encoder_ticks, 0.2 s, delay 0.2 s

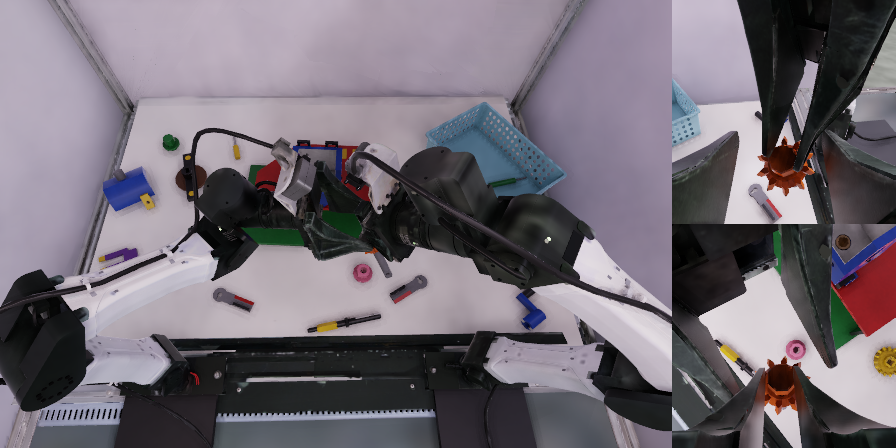R joints 56 66 85 -58 3 -1, 170 -71 324, 48 61 -63, 81 -58 5, 20. L joints -44 81 49 49 53 -18, 175 -66 329, -15 -97 18, -98 16 6, 59. Camera -89 -10 837, 47 -2 -88, -2 -100 1
2683,2803,3019,1384,2082,2036,20,1545,2972,2606,2605,2651,1845,59

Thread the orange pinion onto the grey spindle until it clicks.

2683,2797,3025,1395,2084,2033,0,1567,2961,2609,2537,2689,1840,60
